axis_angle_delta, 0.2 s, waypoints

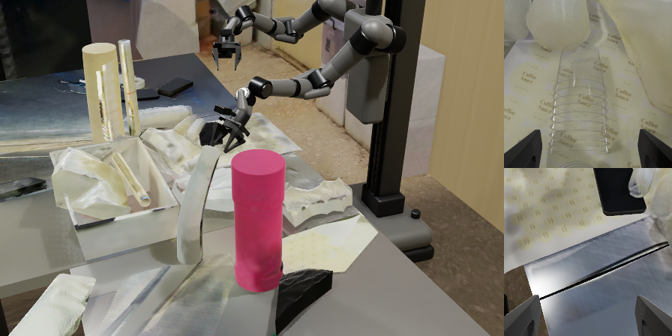R 561 -101 148, 25 77 -59, 95 -31 0, 60. L 696 273 26, 70 36 -62, 46 -89 1, 60. Base. Camera 1164 2013 972, -27 -82 -50, -95 31 0

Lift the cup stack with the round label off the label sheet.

right position: 0.0 0.0 0.0; gripper: 6.1
left position: 0.4 0.1 -0.2; gripper: 6.1
base: 0.0 0.0 0.0
